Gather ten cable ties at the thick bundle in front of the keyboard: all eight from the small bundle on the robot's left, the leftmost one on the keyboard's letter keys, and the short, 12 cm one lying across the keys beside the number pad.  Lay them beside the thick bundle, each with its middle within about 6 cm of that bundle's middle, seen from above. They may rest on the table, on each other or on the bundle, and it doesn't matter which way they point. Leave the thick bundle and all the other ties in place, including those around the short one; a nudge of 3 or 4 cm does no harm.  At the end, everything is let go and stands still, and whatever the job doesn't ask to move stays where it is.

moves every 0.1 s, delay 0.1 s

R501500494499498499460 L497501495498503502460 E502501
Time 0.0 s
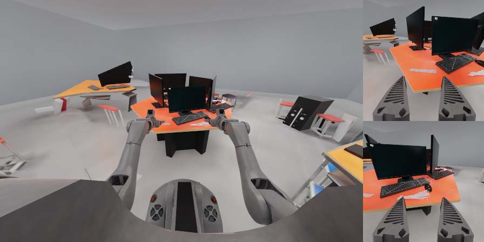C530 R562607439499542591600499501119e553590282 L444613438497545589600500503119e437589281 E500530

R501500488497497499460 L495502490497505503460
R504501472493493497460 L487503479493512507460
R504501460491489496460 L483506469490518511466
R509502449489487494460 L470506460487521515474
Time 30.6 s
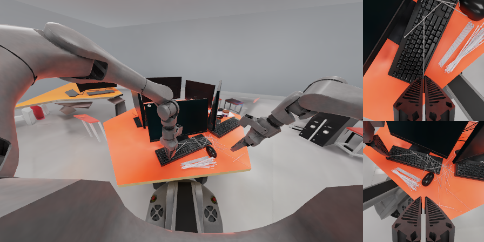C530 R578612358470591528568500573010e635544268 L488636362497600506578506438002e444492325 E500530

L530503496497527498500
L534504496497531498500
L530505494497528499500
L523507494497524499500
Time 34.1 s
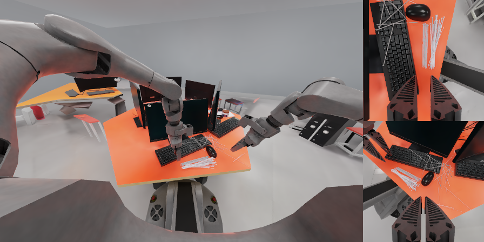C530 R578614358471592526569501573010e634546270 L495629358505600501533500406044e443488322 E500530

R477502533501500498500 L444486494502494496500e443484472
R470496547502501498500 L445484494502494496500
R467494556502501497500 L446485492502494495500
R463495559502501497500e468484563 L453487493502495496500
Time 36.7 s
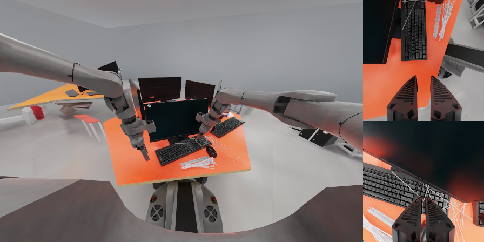C530 R535634407476594525571500570010e594543321 L455621352513599506545500411044e404483299 E500530

R492516507
R497513504
R499511503
R500508502
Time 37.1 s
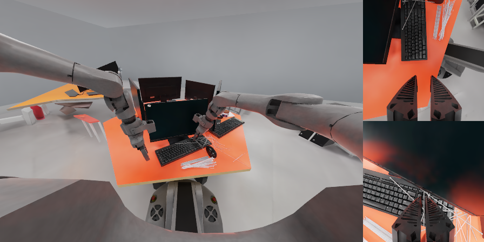C530 R531638411474593526571500570010e590545321 L455621352513599506545500411044e404483299 E500530

R500507502
R501505502
R502503501
R502502500
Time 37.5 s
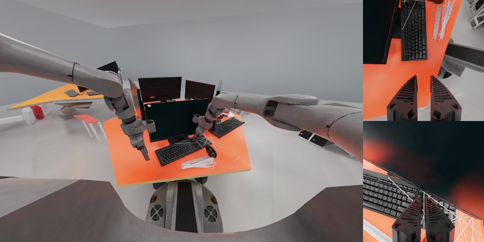C530 R530640411474593526571500570010e589546322 L455621352513599506545500411044e404483299 E500530

R502502500
R502502500
R502502500
R502501501
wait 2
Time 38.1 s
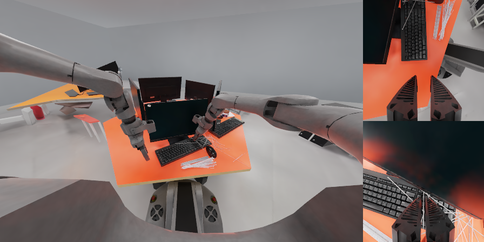C530 R531641412474593526571500570010e589546322 L455621352513599506545500411044e404483299 E500530

hold
R500500500500500500495
R500500500500500500495
R500500500500500500495
hold
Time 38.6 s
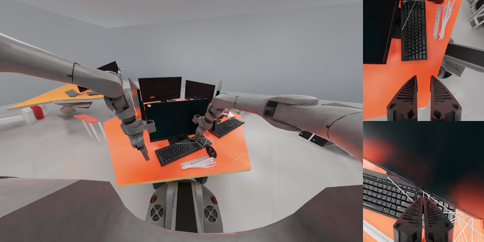C530 R531641412474593526571500570001e589546322 L455621352513599506545500411044e404483299 E500530

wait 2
R501495499500500500506
R502489497
R505483489
R506480482
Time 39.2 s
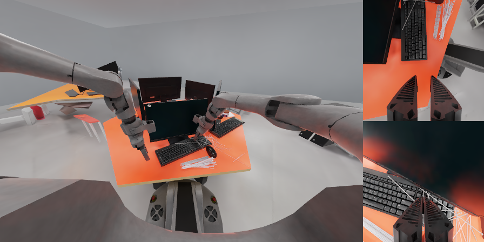C530 R532638410475593526571499570001e592545321 L455621352513599506545500411044e404483299 E500530

R507486484
R505491490
R501494493
R500495493e509491498
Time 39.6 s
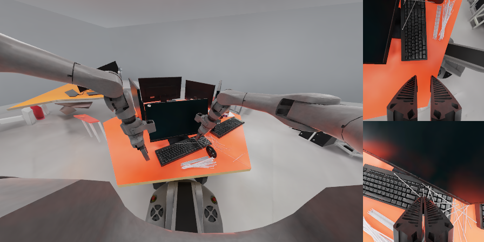C530 R534634405475593527571499570001e597544319 L455621352513599506545500411044e404483299 E500530

R500495493e510490498
R501491497
R500493497
R499497497
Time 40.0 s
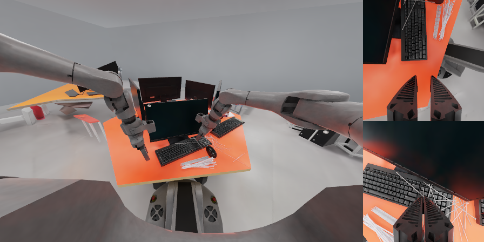C530 R535633403475593527571499570001e600542318 L455621352513599506545500411044e404483299 E500530

R498497499
R498497499
R498497499
R498497499
R499498500
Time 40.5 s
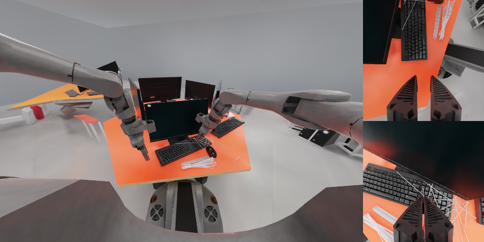C530 R535633402475593526571500570001e601541318 L455621352513599506545500411045e404483299 E500530

hold
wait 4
R497500494500496500500
R495501488500493499500
R494503476500484497500
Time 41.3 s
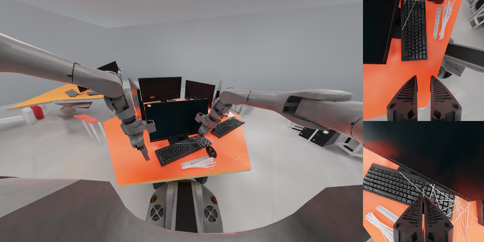C530 R533632399473593525568500573001e602540317 L455621352513599506545500411045e404483299 E500530

R489503465499475496500
R485501456499469496500
R481500452500465496500
R483501455500468496500
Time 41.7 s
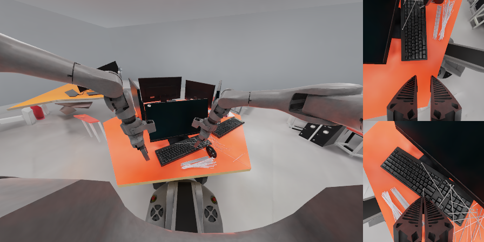C530 R528634384471595512538500592001e604536317 L455621352513599506545500411045e404483299 E500530

R484501462500471496500
R488509474500481498500
R492517484500490499500
R498525490500496499500
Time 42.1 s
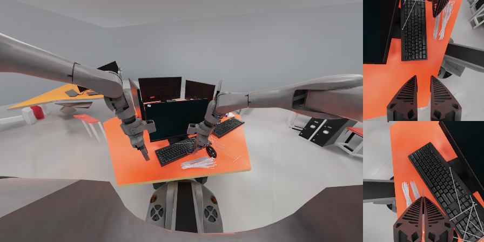C530 R523636370472596502506499600001e605532317 L455621352513599506545500411045e404483299 E500530

R499528493
R501523496
R502517498
R502510500e499510499
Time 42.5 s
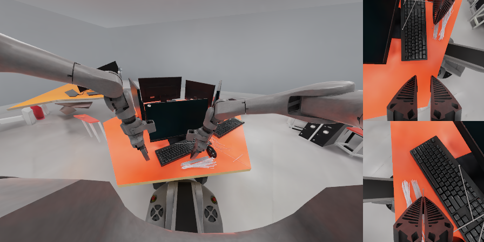C530 R522644368472596501504500600001e604536317 L455621352513599506545500411045e404483299 E500530

R502506500e499508499
R502504500
R502503500
R502501501
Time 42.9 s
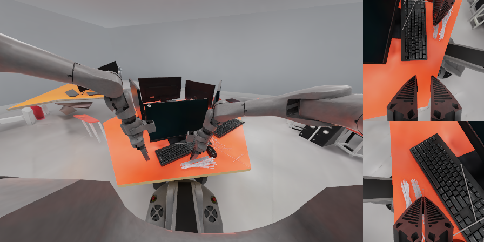C530 R522646367473596501504500600001e604538316 L455621352513599506545500411045e404483299 E500530

R502501501
R501501501
hold
hold
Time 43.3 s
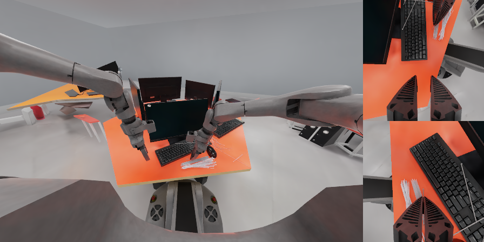C530 R522646368473596501504500600001e604538316 L455621352513599506545500411045e404483299 E500530

hold
R500500500500500500514
R500500500500500500514
R500500500500500500509
hold
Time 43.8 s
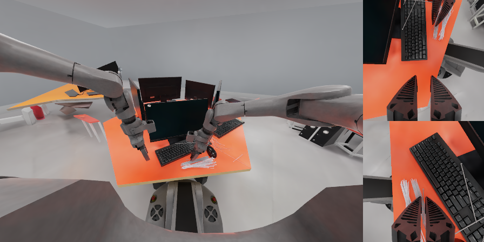C530 R522646368473596501504499600012e604538316 L455621352513599506545500411045e404483299 E500530

hold
hold
R501494500
R502487500
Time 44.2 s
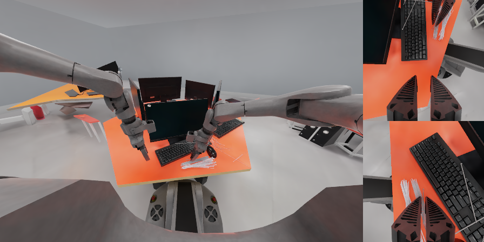C530 R522646368473596501504500600013e604538316 L455621352513599506545500411045e404483299 E500530

R507470500500500500538
R511457500500500501538
R524451501500501503521
R535451501500501504500
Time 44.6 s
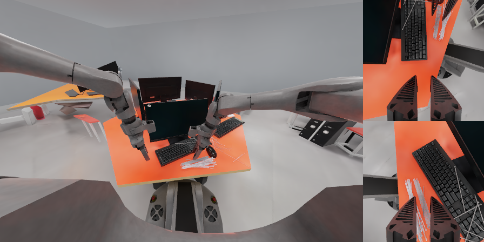C530 R526634367473596501503500600048e609532314 L455621352513599506545500411045e404483299 E500530

R540457502501500504500
R538461502501500504500
R527472501501501503500e521496478
R517482502e513500485
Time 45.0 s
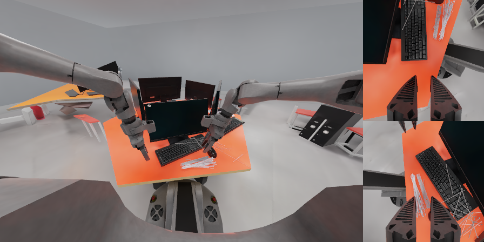C530 R540618367468595501503500600049e620525305 L455621352513599506545500411045e404483299 E500530

R508494498
R503499499
hold
hold
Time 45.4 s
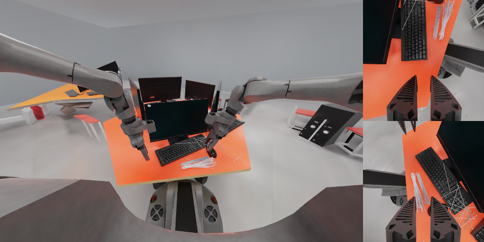C530 R543615367467594502504500600049e622525302 L455621352513599506545500411045e404483299 E500530

hold
hold
hold
hold
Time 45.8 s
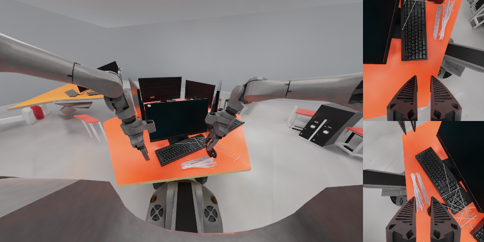C530 R543615367467594502504500600049e622525302 L455621352513599506545500411045e404483299 E500530

hold
hold
hold
hold
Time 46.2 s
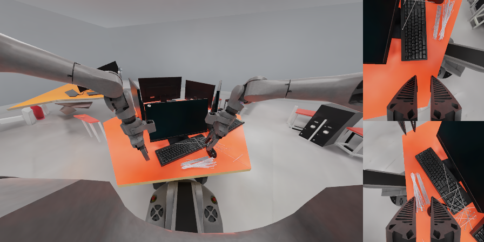C530 R543615367467594502504499600049e622525302 L455621352513599506545500411045e404483299 E500530

hold
hold
hold
hold
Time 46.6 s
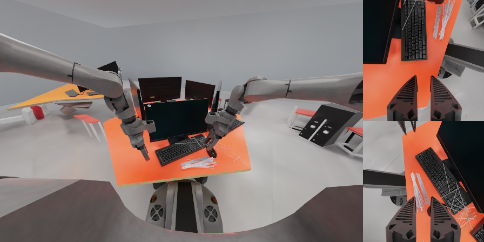C530 R543615367467594502504499600049e622525302 L455621352513599506545500411045e404483299 E500530

done
